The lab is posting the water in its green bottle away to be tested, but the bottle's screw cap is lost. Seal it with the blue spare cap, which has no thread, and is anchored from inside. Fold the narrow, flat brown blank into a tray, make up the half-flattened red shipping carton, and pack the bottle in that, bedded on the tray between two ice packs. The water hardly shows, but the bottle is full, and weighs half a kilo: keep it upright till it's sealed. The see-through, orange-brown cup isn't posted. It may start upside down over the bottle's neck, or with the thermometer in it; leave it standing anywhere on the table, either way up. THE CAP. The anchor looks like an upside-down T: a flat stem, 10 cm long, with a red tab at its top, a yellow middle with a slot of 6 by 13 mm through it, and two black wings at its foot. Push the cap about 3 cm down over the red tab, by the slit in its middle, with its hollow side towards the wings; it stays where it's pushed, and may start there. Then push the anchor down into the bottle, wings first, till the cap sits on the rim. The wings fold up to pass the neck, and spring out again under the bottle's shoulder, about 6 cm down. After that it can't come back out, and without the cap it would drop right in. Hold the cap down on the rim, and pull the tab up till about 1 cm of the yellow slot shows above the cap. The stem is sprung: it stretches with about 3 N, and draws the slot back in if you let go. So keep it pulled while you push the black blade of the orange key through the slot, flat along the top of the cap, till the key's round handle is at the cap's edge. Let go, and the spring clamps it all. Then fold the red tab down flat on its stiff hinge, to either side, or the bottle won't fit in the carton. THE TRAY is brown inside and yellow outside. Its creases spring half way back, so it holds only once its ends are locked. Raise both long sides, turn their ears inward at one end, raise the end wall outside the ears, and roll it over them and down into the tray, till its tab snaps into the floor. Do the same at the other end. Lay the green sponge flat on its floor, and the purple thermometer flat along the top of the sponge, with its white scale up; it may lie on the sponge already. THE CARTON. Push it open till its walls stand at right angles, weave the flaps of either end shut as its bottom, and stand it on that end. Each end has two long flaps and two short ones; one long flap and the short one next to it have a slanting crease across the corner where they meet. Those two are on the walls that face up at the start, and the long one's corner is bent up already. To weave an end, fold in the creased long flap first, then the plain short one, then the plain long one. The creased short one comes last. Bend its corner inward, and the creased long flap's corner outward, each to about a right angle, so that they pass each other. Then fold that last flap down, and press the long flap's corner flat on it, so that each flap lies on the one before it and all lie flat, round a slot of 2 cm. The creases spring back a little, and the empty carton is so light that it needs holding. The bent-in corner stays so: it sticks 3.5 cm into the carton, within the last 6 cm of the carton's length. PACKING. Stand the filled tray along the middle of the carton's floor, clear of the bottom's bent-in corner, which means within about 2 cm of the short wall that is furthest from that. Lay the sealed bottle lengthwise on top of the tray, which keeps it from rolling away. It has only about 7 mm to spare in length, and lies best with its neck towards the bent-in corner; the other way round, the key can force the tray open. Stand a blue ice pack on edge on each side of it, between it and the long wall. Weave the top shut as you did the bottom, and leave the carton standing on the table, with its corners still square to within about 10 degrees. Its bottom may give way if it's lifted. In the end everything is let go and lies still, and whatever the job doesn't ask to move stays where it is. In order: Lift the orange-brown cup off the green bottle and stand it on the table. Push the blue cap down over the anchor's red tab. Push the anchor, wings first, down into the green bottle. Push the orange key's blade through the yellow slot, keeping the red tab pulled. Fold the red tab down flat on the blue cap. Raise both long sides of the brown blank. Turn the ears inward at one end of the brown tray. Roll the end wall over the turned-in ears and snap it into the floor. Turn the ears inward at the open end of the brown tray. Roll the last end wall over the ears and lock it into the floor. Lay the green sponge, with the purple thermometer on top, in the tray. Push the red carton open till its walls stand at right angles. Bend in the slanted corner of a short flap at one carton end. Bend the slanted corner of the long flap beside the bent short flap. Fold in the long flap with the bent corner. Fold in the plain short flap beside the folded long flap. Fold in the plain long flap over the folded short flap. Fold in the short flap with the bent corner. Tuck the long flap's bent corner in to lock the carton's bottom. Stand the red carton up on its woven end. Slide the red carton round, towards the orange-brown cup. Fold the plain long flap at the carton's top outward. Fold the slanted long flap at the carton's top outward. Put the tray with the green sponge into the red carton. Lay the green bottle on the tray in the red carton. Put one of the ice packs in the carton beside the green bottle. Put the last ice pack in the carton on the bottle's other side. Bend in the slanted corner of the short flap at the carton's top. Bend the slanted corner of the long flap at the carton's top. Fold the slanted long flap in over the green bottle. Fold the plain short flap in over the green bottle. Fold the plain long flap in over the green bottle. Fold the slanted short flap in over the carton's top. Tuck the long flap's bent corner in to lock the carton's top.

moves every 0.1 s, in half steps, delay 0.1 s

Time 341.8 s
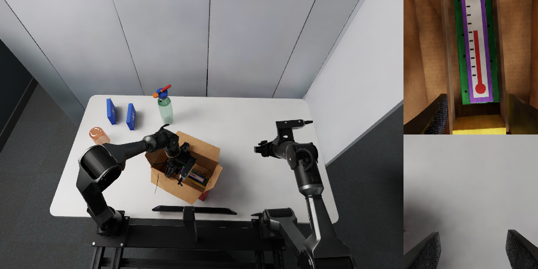C559 R563680346498584555600499505059 L478729345516599494456501410051

L490508494
L490508494
L490508494
L490508494
L490506494
L490506494
L492506494
L492504496
L492504496
L492504496
L492504496
L492504496
L494504496
L496504496
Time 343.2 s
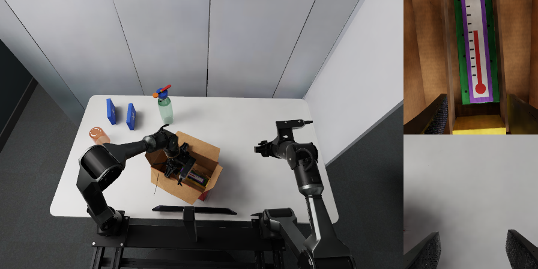C559 R563680346498584555600499505059 L477729345516599493457501410051

hold
L500502498500500502519
L500500500500500502519
L500500500500500502511
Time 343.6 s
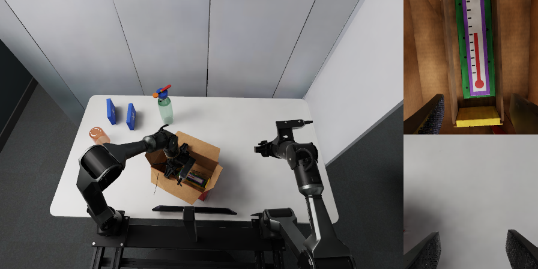C559 R563680346498584555600499505059 L477730344515599493457500410064

hold
hold
hold
hold
hold
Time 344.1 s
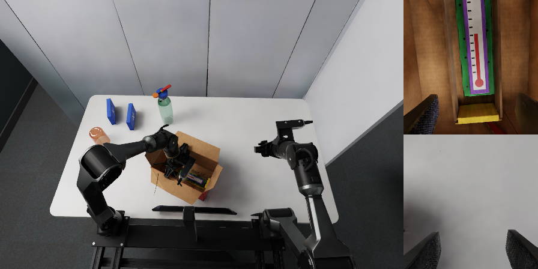C559 R563680346498584555600499505059 L477730344515599492457500410070

hold
hold
hold
hold
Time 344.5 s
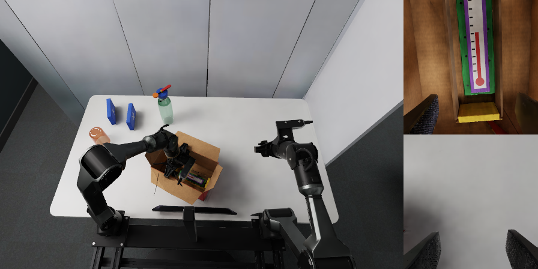C559 R563680346498584555600499505059 L477730345515599493457500410070

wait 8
L498470500
L498442498
L498406500508500490500
L500382502517500479500
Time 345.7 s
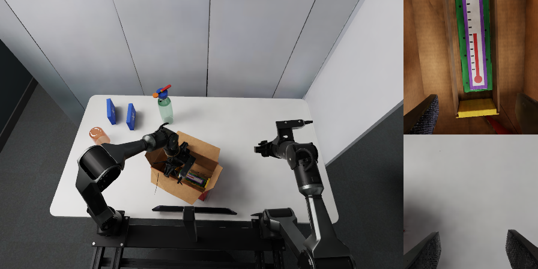C559 R563680346498584555600499505059 L477725344515599492457499410070

L500374504525500471500
L498372506530498466500
L491396514532490468500
L483420523533484472500
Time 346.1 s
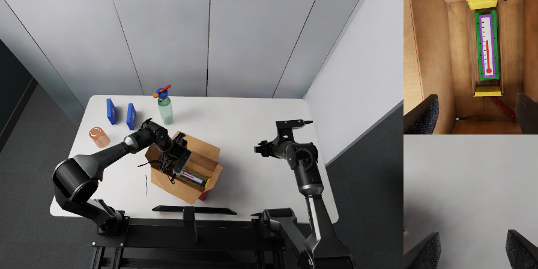C559 R563680346498584555600499505059 L477705345529596506458518411070

L476452533533474476500
L472466543535468480500
L468474552535466480500
L467474554535466480500
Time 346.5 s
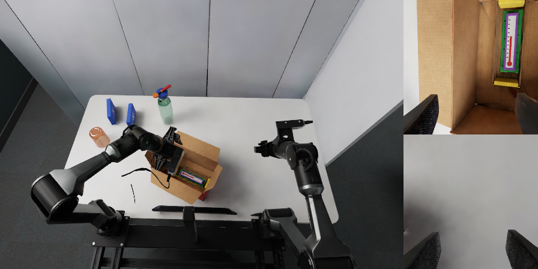C559 R563680346498584555600499505059 L474697349537589526472538412070

L467472554535466476500
L467470556535466474500
L465468558535468472500
L465466558535470470500
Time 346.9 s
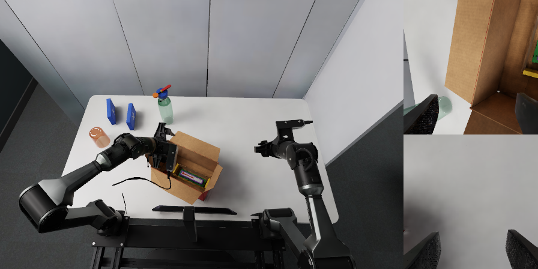C559 R563680346498584555600499505059 L469694357540578548492555417070

L463464558532470468500
L461462558532470466500
L463462554528474467500
L464462550527476469500
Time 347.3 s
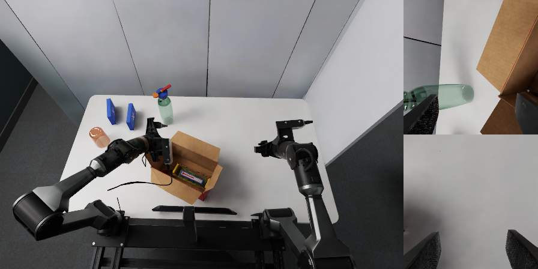C559 R563680346498584555600499505059 L463690365541564565514567427070

L470464544523482469500
L474468537525482471500
L481476525519488479500
L485482515511498485500
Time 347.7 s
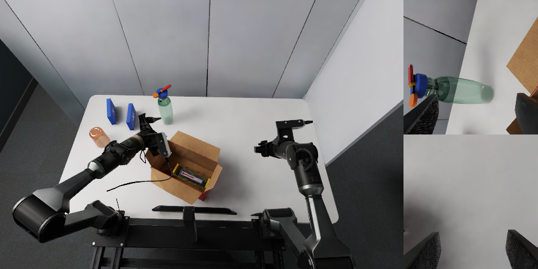C559 R563680346498584555600499505059 L459687372542550576530571437070

L479480521507496482500
L472476531507494478500
L464470546510492465500
L462468552512494457500
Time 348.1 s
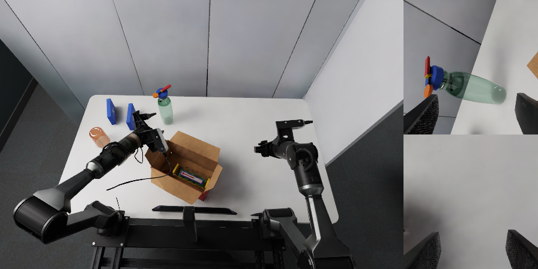C559 R563680346498584555600499505059 L455683376541542581540571443070

L463468556510496451500
L461466556510498449500
L461466554505502448500
L463458556507506448500
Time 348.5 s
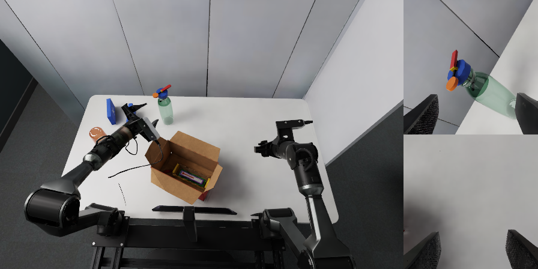C559 R563680346498584555600499505059 L447680386545529585559561448070

L465454554506514450500
L465454554504518450500
L468464550500524452500
L472472545496526454500
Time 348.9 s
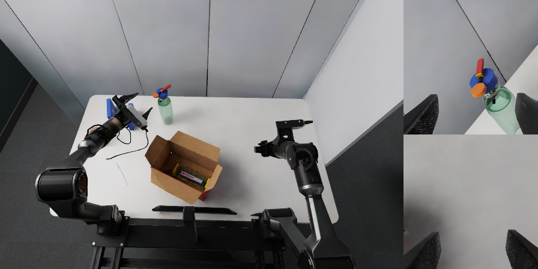C559 R563680346498584555600499505059 L440676396554515583571544445070

L488510535490522466500
L503542522483516477500
L511562515481512483500
L515570513481510487500
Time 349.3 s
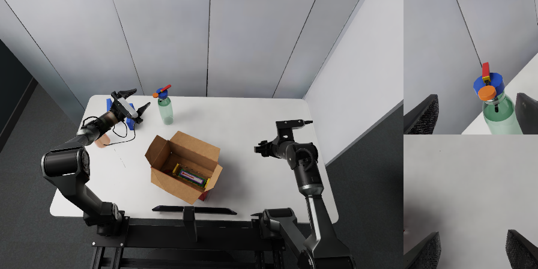C559 R563680346498584555600499505059 L438680403564511576572526436070

L517570513481510489500
L521572511482508491500
L518544507490506492500
L518546507490506494500
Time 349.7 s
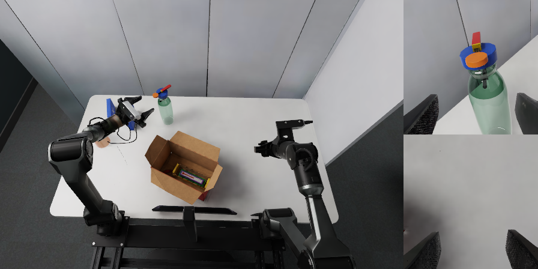C559 R563680346498584555600499505059 L440694405567518572571514431070

L519552511490506494500
L519560513488506493500
L514546507492506494500
L512536507494504494500
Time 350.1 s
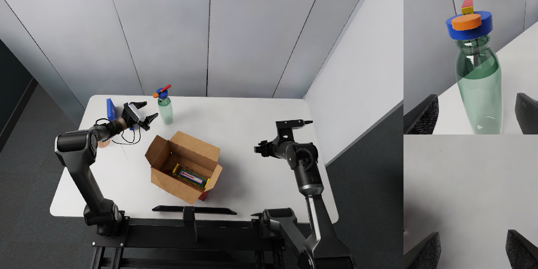C559 R563680346498584555600499505059 L442705407569523569569507428070

L512528507496504494500
L512526507498504494500
L512520505498504494500
L510512504500504494500
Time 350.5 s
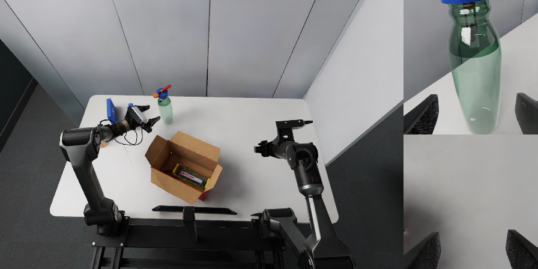C559 R563680346498584555600499505059 L443713408570527566568503427070

L508506504502504494500
L508504504502504494500
L508502504
L510502502502502496500
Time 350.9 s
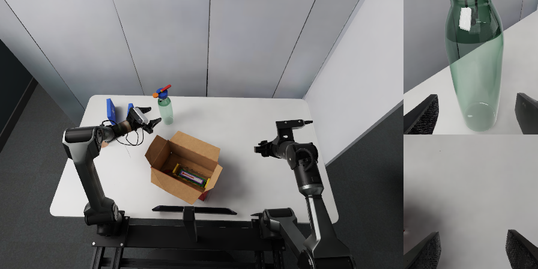C559 R563680346498584555600499505059 L444717409571528565568500426070

L510502502500502496500
L508496502
L504492502
L502490502
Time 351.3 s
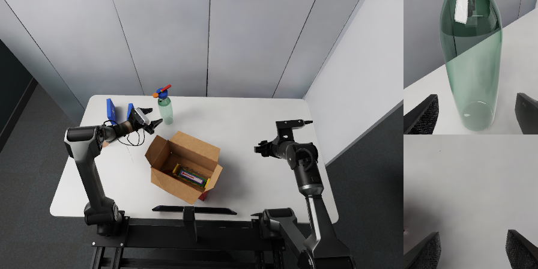C559 R563680346498584555600499505059 L445718409571528564567499426070

L500490502
L500490502
L502492502
L500492500
L502492500
L502492500
L502490500
L502490500
L500492500
L502492500
L502492500
L500490500504500496524
L502492500504502496524
L502490500504502496512
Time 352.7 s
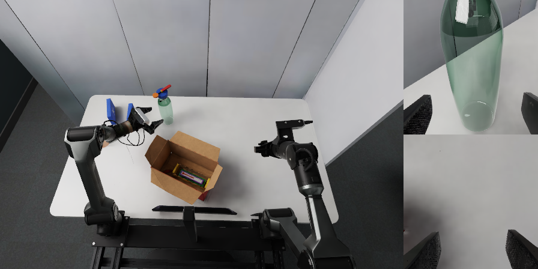C559 R563680346498584555600499505059 L445719409571528564567499426087

L502488500
L502486500
L502486500
L519492517
L534498530
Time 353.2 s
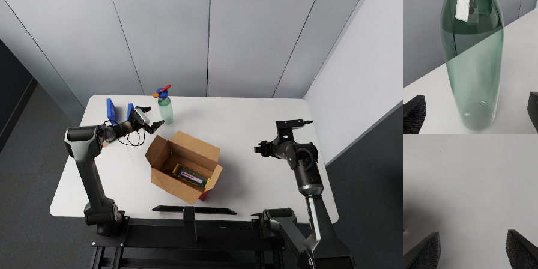C559 R563680346498584555600499505059 L445719409572528564567499426093

L540500536
L532502530
L521504527
L517504523
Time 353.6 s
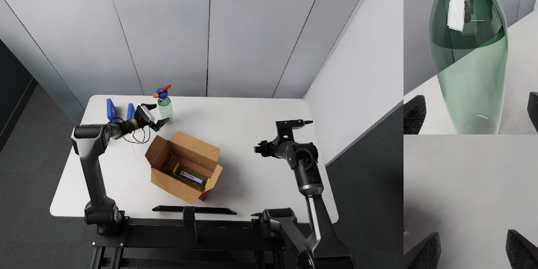C559 R563680346498584555600499505059 L451720414573527563565500424093

L515502521
L511500515
L509500516
L509498516
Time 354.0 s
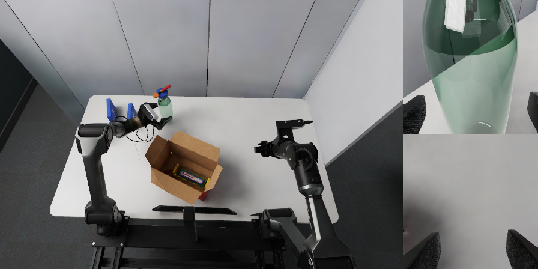C559 R563680346498584555600499505059 L454721417573527563565500424093

L511498515
L511500515
L509498512
L504498508
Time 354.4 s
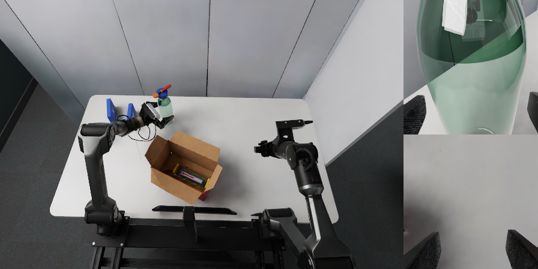C559 R563680346498584555600499505059 L456722419573527563565500424093

L500496506
L498496504
L498494504
L498494504
L498494504
L498494504
L498494504
L498496504
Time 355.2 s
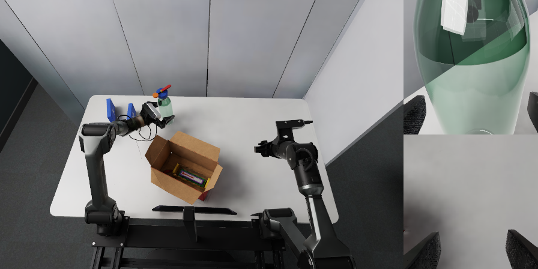C559 R563680346498584555600499505059 L456722419573527563566499425093

L498496502
hold
hold
L500498500500498500460
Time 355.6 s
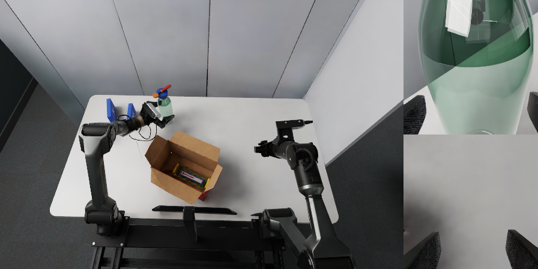C559 R563680346498584555600499505059 L456722419572526564566499425093

L500498500500498500460
L500498500500498500460
L500498498500500500460
L500498498500500500460
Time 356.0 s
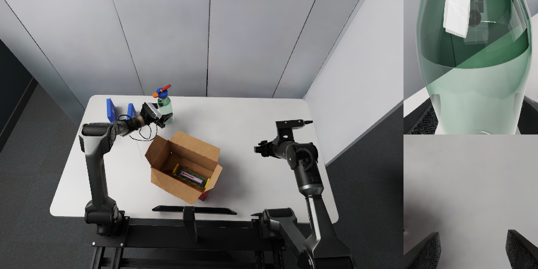C559 R563680346498584555600499505059 L456722420572526564567499425066

L498498498500500500460
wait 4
L502462500
L502428500502500500490
L502396498502496498490
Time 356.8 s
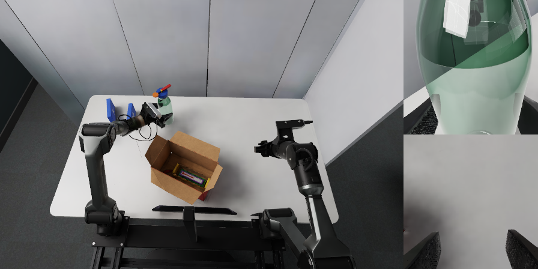C559 R563680346498584555600499505059 L456721419571529564567498426066

L506362500508494494490
L510334502507484484490
L512320501507474480490
L512320499503468474490
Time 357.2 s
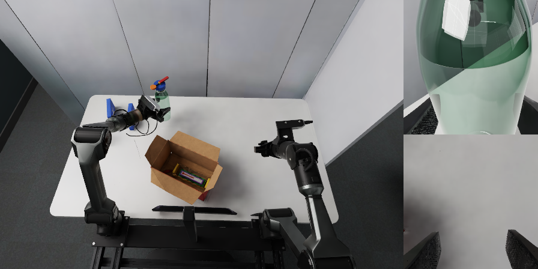C559 R563680346498584555600499505059 L454709419565533568573495432066

L508324502503464470490
L506330500502464464490
L506336498502464462490
L517362471496470460490
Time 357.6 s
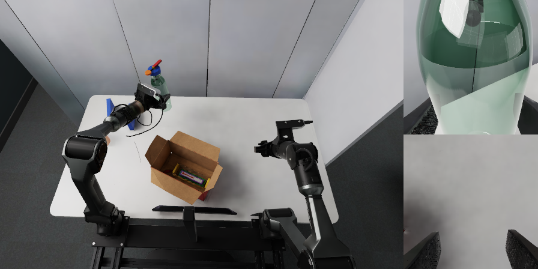C559 R563680346498584555600499505059 L455689420552530580585484450066

L527386447490476462490
L526410451497488470490
L531430442495494474490
L535442434493496474490
